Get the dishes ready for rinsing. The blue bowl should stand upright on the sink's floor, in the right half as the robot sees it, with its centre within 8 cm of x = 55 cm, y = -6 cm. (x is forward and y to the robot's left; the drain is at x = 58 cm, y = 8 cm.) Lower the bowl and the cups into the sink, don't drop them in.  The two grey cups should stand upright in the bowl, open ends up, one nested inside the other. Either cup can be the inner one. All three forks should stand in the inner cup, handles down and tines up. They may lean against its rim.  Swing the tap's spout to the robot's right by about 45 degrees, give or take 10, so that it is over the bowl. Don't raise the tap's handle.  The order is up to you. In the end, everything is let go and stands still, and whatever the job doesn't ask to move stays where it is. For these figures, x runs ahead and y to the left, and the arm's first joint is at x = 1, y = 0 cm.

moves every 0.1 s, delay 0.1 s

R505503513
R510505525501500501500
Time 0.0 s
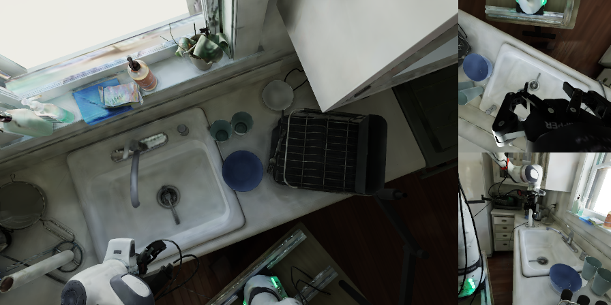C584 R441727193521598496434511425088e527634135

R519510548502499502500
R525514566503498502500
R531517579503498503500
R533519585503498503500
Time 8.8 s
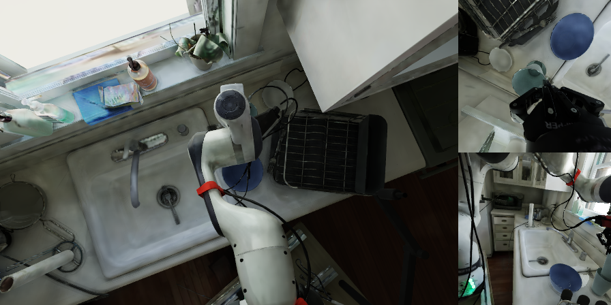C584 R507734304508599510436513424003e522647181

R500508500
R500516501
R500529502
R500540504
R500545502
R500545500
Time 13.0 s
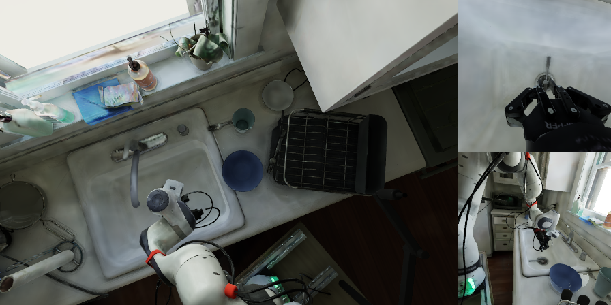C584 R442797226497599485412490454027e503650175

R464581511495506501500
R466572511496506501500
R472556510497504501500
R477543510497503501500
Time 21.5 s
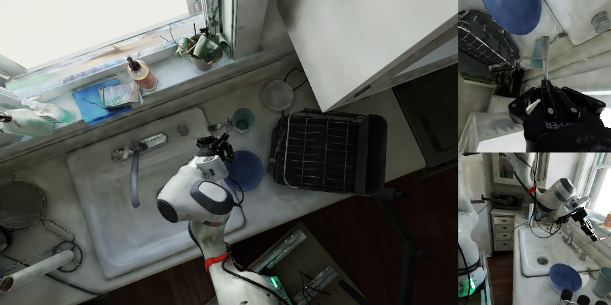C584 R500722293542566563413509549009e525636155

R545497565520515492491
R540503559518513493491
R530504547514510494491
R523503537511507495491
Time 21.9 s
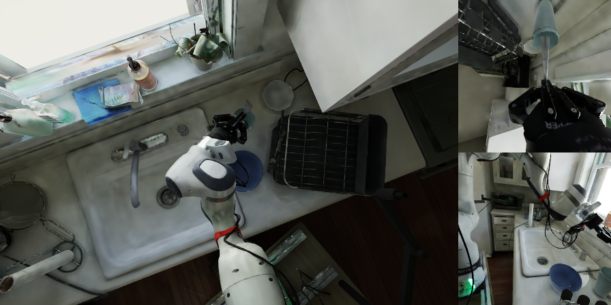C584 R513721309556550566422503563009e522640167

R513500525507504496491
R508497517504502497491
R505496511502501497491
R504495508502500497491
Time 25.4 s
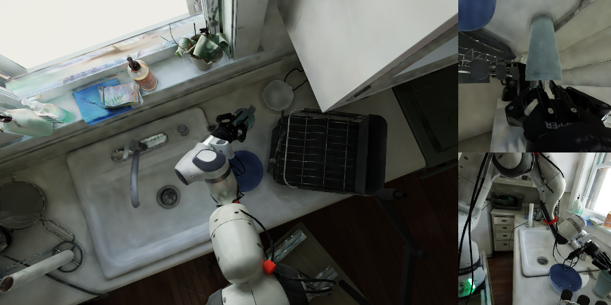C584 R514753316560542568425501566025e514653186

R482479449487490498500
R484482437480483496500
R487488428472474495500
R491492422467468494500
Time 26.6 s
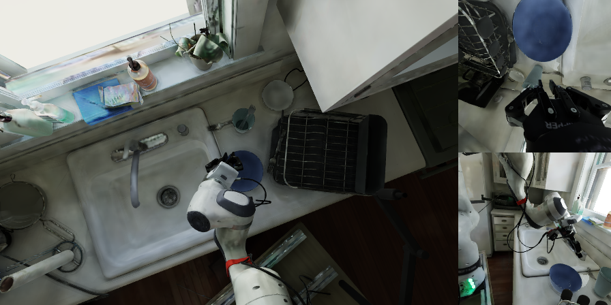C584 R501749277524580556406533493025e528635153

R502513467484481498506
R502518463481478497500
R501515468484481498500
R501521462480476498500
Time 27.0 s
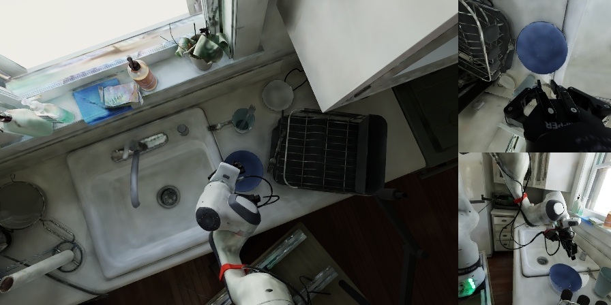C584 R501754268517588544411533469031e529635151

R501525456475472497500
R503527454474471496505
R502525455475472496505
R501519464481478498505
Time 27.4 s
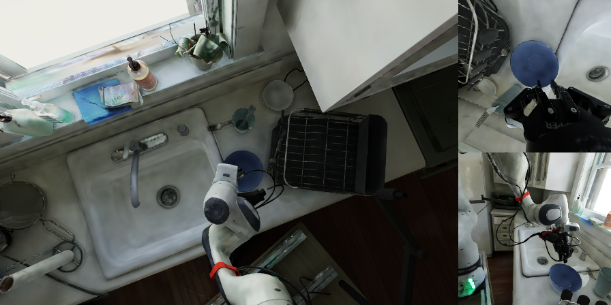C584 R502762258512596526424526441034e529635150

R501515473485483499500
R501509483490490500500
R501506489494495500500
R500503493496497501500
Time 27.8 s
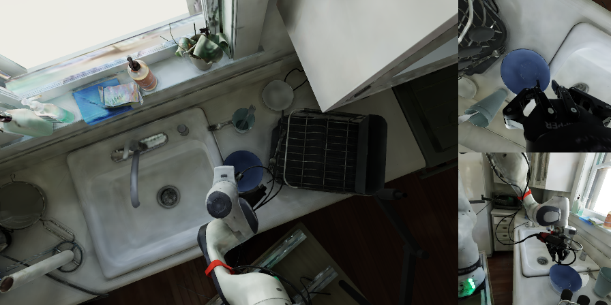C584 R502766251511598515435518426037e529635151

R499501495497499501500
R499501496
R500501496
R500500497
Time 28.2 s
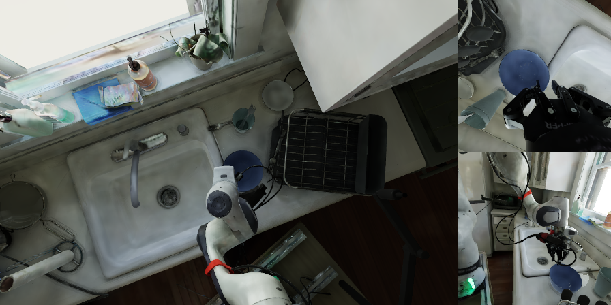C584 R502767250511599513436517425037e529635151

hold
hold
hold
hold
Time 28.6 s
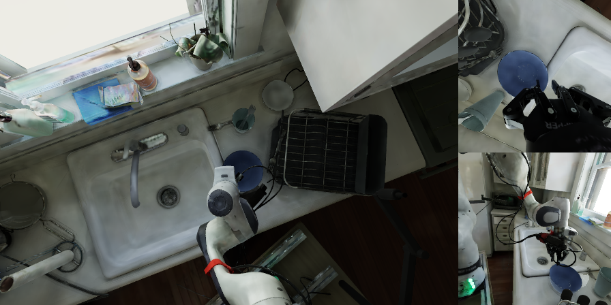C584 R502767249510599512436515425037e529635151

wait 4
R500507500
R499515499
R499526499
R499536499
R498539500
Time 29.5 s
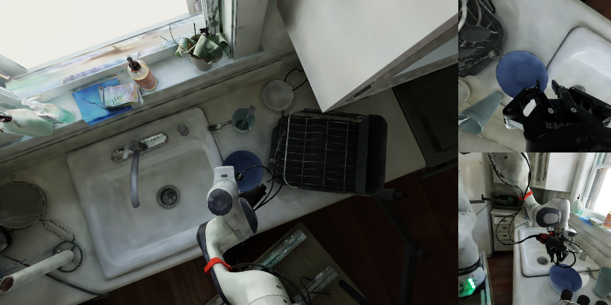C584 R502769249511599511436515424037e528635153

R499538500
R499528501
R499518501
R499510501503501501463
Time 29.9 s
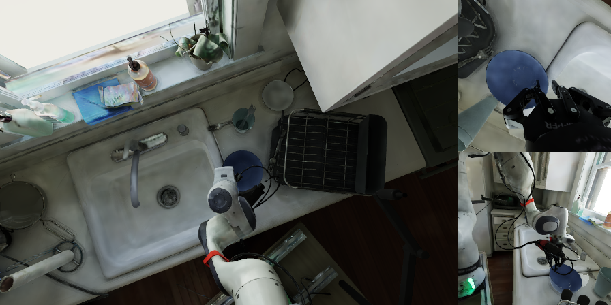C584 R502778248511599510437514424037e525637159

R499505502503501501463
R500504501503501501466
R501504500502501500475
R501504499501500500485
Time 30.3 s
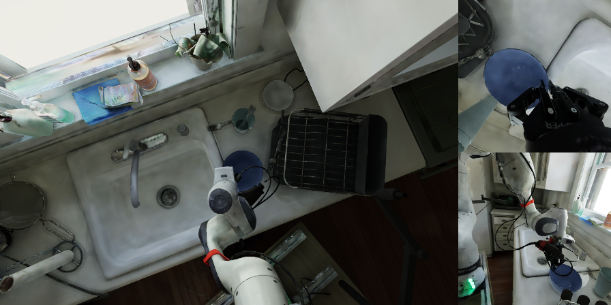C584 R501779249510599511436515424011e525637160

R501502499501500499494
R501502500
R501502500
R501501499
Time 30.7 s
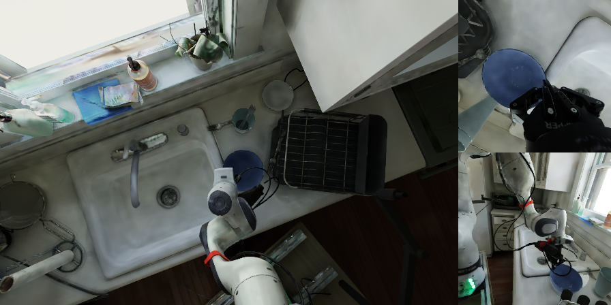C584 R501779249510599512436516425003e525637160

R501501499
R501501499
R501501499
R501501499
R501501499
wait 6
R500493499
R499484498
R490472494
R481461491
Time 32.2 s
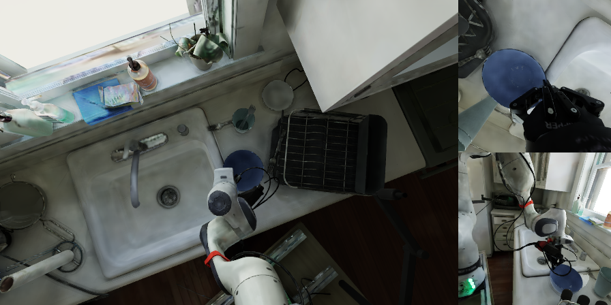C584 R501779249511599512436516425003e525637159

R460458487
R442460484
R426468480
R417475478
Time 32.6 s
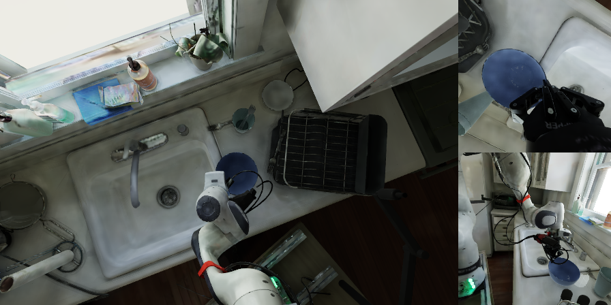C584 R492772245511599513437517424003e525636154

R413480478
R412482479
R413487482
R415492484
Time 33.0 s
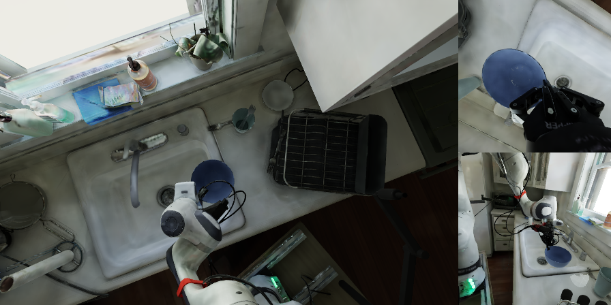C584 R468768237511598514437518424003e521636153

R426509488
R437524492497501501497
R454547499497501500497
R464563505
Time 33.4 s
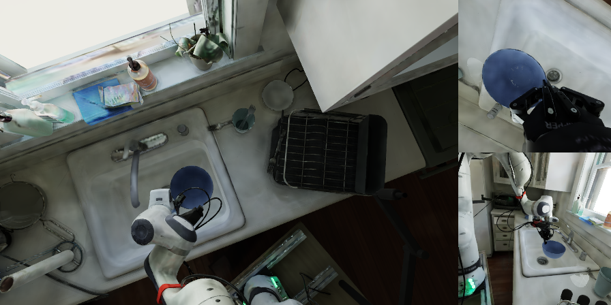C584 R449773232511599513437517424003e513639158

R472575509
R477580510
R481578510
R483575511
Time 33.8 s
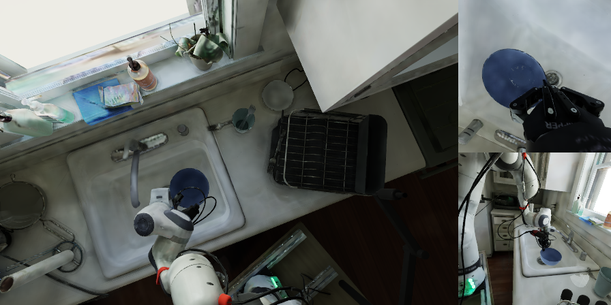C584 R445796231511599510436515424003e501648171

R484564511
R484555512
R485539512503500500497
R485527513503499500497
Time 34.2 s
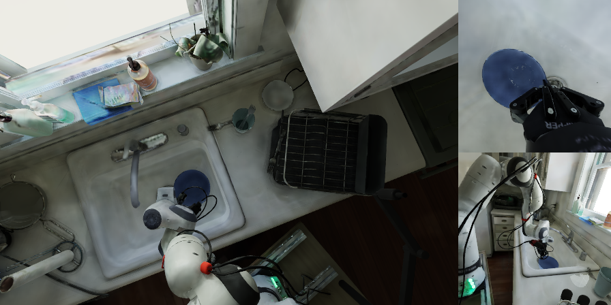C584 R444817230510599509436514424003e491660181

R486512513503499500497
R487501513503499500497
R488494512504499500497
R488492511504499500497
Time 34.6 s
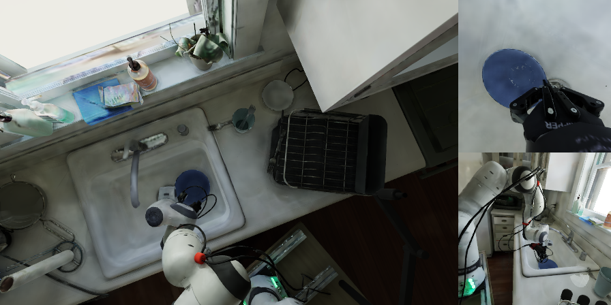C584 R443824231511599509436514424003e487666184

R489492510503499500497
R489492509
R491493507
R495495504
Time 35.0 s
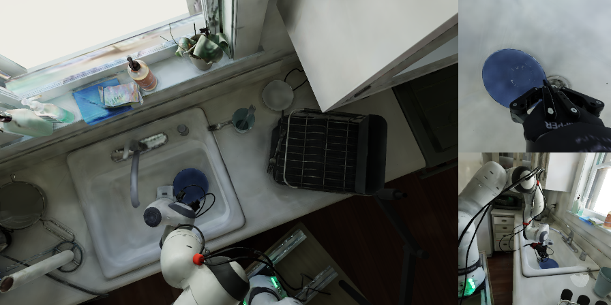C584 R441823233510599511436515424003e486666183

R499497501
R502499500
R503499499
R503499499
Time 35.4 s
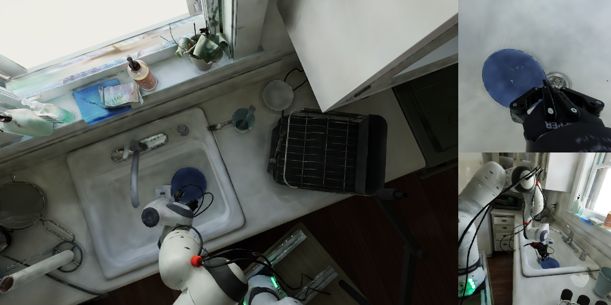C584 R440822234510599512437516424003e486666182

R502499499
hold
hold
hold
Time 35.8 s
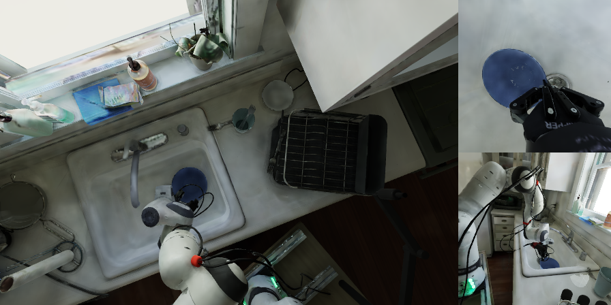C584 R441823234511599512437516424003e486666183

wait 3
R499503500
R498509501
R497513502
R496518503
R496518503
R496516503
R496512503500500501532
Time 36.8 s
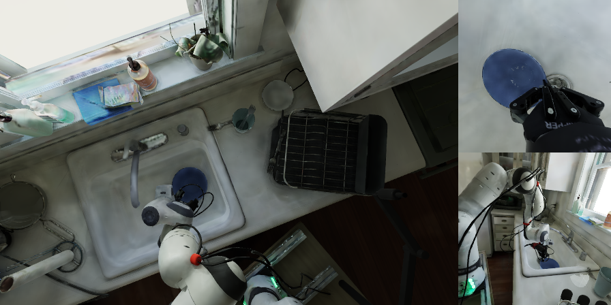C584 R441824234511599512437516424003e485667183

R496509503501500501532
R496507502501500501530
R497506501501500501522
R498493501500500501513
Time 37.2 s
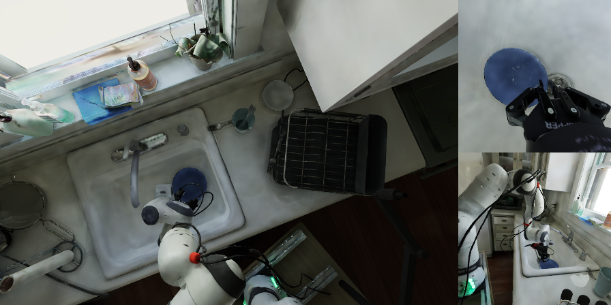C584 R440826234511599512436516424027e484668184

R498479500
R499454500
R501433498
R505415495
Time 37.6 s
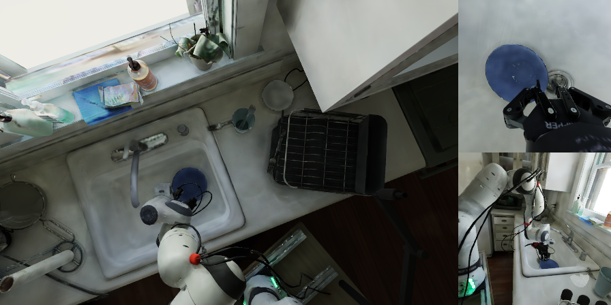C584 R438822236510599513435516425036e486666182

R510405492
R521404494498498499500
R531407497497498499500
R543415505497498499500
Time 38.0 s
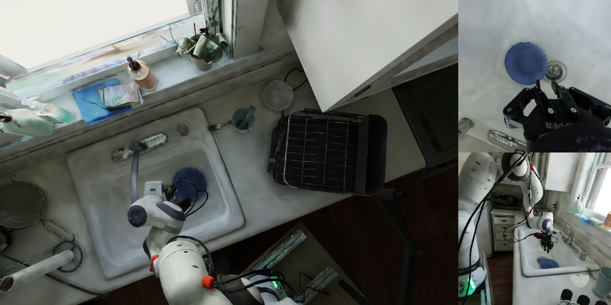C584 R437797239510599513435516426036e495653175

R551421511497498500500
R555426516498497500500
R556428517498497500500
R555429517498497499500
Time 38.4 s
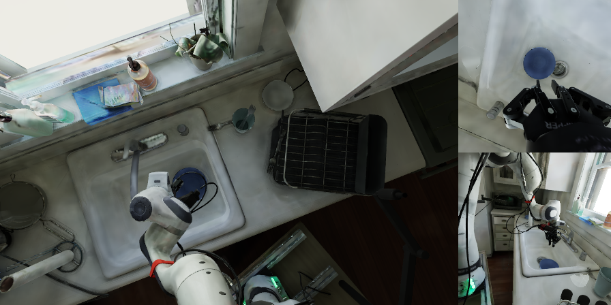C584 R448774247509599512434515426036e508643166

R554430517498497499500
R554435521498497499500
R553440526498497499500
R554456537
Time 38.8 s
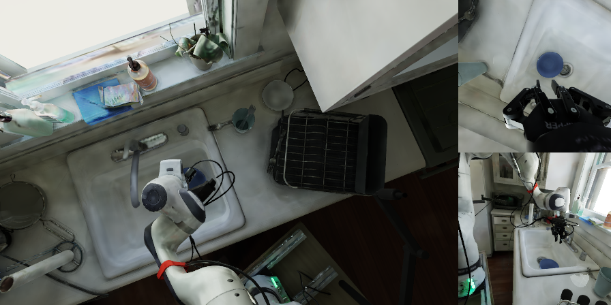C584 R463754255509599512435515426036e518638159

R554471545
R555487554
R554497559498498500500
R553504564497498500500
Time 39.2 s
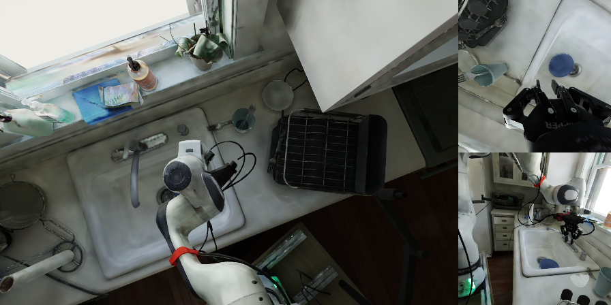C584 R479744269509599513435515426036e522638160

R552506567497498500500
R550506567497498499500
R548505566497497499500
R541504559497497499500
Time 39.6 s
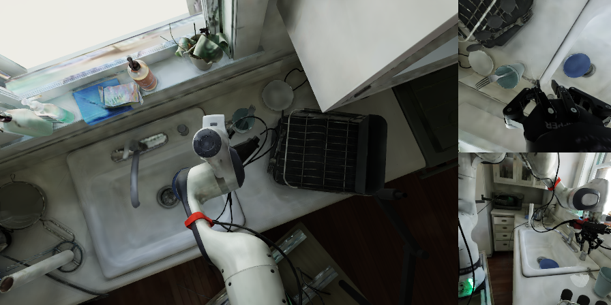C584 R495745288509599512434515426036e521642171

R535503552498497500500
R526502540498498500500
R520501530498498500500
R512500518498498500500
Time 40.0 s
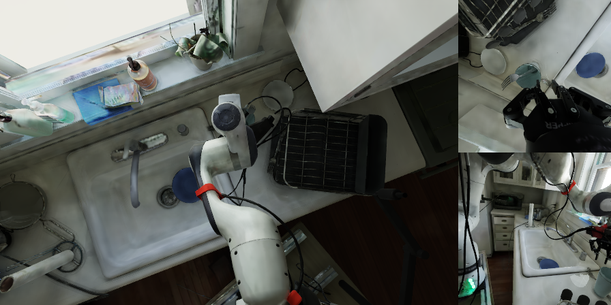C584 R506747303509599512435515426036e521648181

R506499509498498500500
R504498503498498500500
R503498500498498500500
R504498499498498500500
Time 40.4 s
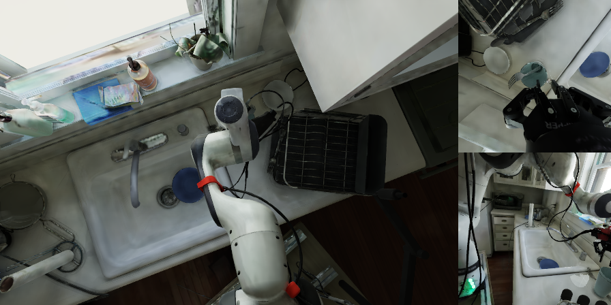C584 R507747307509599512435515426036e520650184

R504498499498498500500
R503498499
R503499500
hold
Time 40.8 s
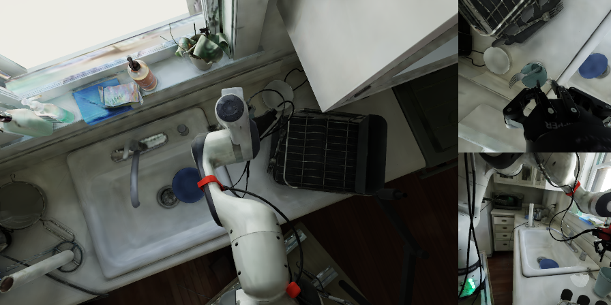C584 R508747306509599511436514425036e520650185

hold
hold
R498500500
hold
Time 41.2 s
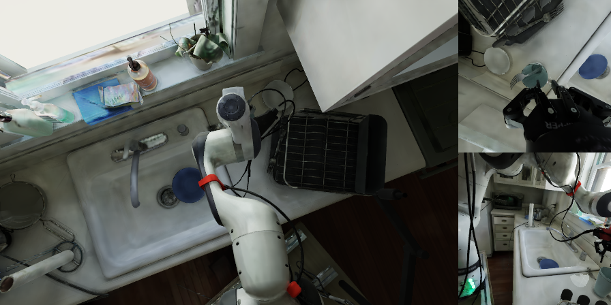C584 R509747306509599510436514424036e521650185

hold
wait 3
R500509499
R500518499
R500531499
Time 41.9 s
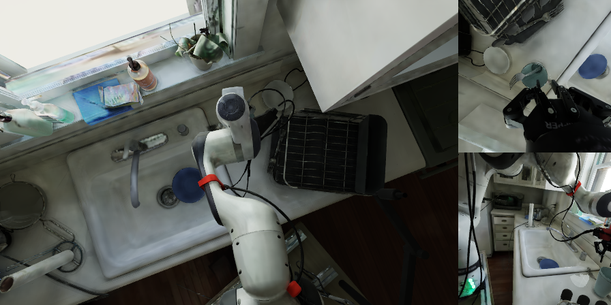C584 R508747306509599510436513424036e521651185

R500541499
R499543500
R499541499
R499527499
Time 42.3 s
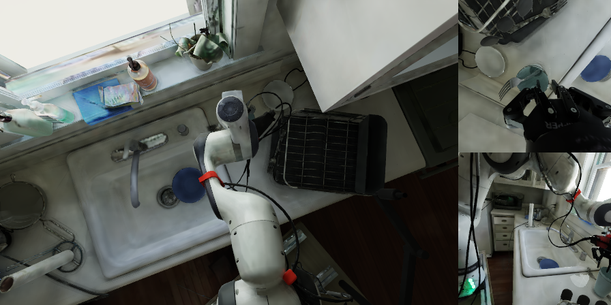C584 R508758306509599508437512424036e520653188

R499514499
R499504499502501501464
R499499499502501501464
R500499498502501501467
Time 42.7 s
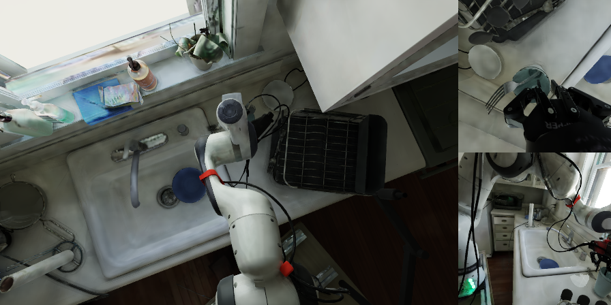C584 R508763307509599509437513424028e519655190

R500499496501501501476
R501499495501501501486
R501498496500500500495
R500497498500500500495
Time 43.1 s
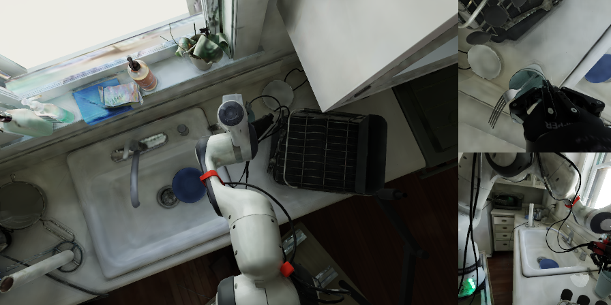C584 R508764306508599510436513424005e519654190

R500496499500500500495
R500497500
hold
hold
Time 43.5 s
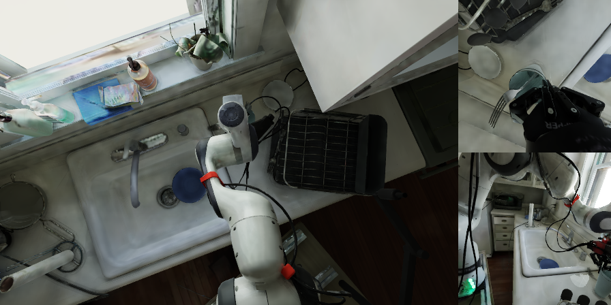C584 R508763306508599510436513424005e520654189

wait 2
R500491500
R500482500
R496470495
R491461489
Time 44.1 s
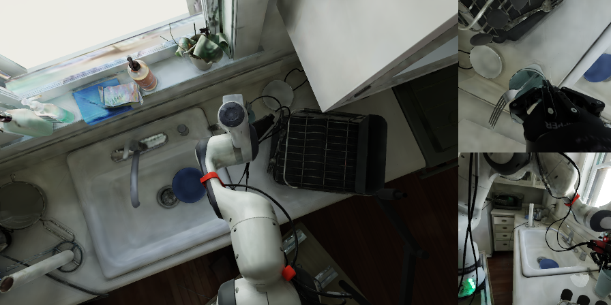C584 R508761306508599511436513424005e520653188

R476464472
R464472458
R453484441
R448492431
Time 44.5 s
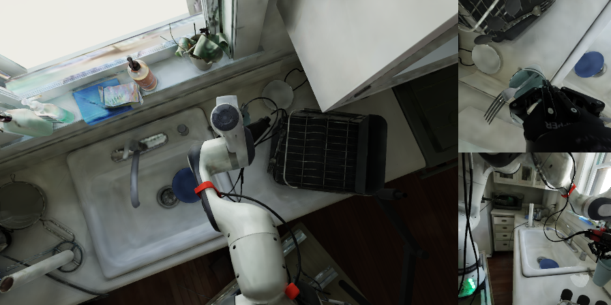C584 R500751300506599511435512425005e520648181

R447495426
R448495426
R450495428
R450495430
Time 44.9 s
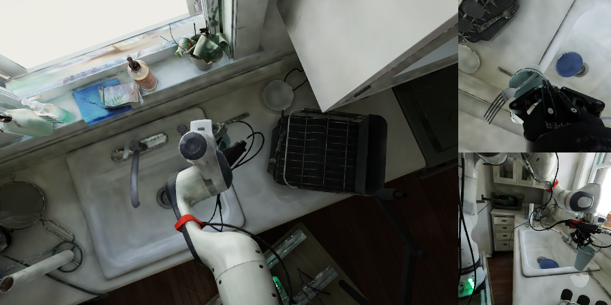C584 R481750279507599508436511424005e519642169

R451496432503500498495
R451498434503500499495
R454511442503500499495
R458523449
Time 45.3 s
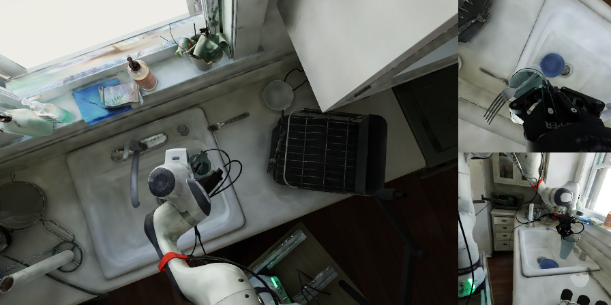C584 R464749257508599508436511424005e519638159

R465545462
R470562471
R477576483
R480585490
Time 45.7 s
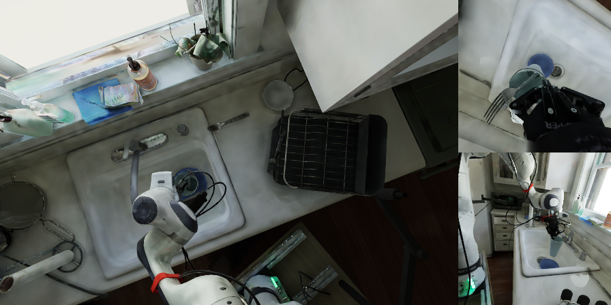C584 R452761242508599509436512424005e516638158

R486588499
R490588504
R493578508
R496569510
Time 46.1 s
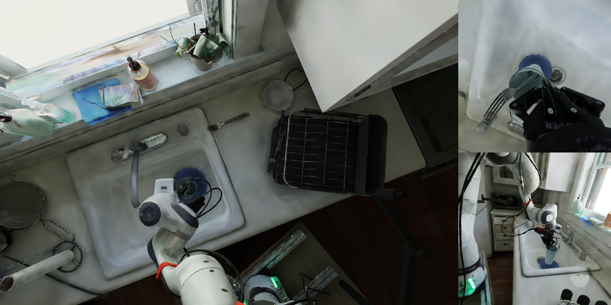C584 R449786238508599509435512425005e507644169

R496552511
R494538513
R493523514
R493512514502499499495
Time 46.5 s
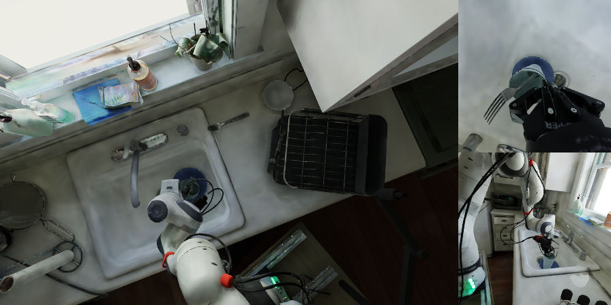C584 R450802237507599508435511425005e501651177

R495506513502499499495
R496503513503499498495
R497503512502499498495
R497504511502499498495
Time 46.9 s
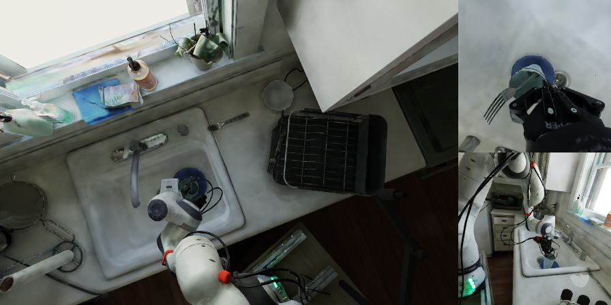C584 R449803238507599508435511425005e500653178

R497504509
R498504506
R500503503
hold
